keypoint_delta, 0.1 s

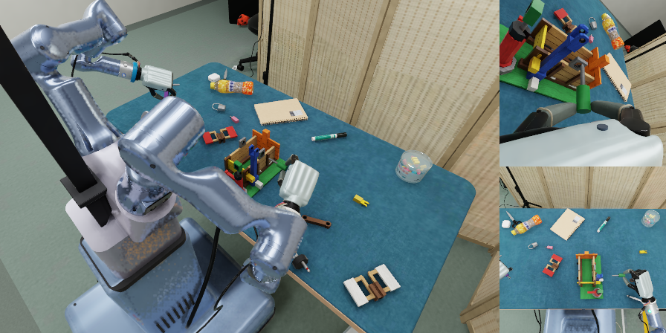R 101 609 557, -28 45 85, 48 -70 53, 15, tips -6 77 131, -4 117 138, -12 86 85, -30 85 81, -49 91 78. L -336 653 974, 1 98 21, 100 -3 9, 13, tips -8 76 132, -6 114 139, 5 86 86, 23 87 81, 41 93 79. Camera 780, 0 73 68, 100 0 0

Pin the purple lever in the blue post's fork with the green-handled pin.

R500500500507489508493511492t500500500i500499500m500500500 L526491494492500499516499503i500500500r500500500
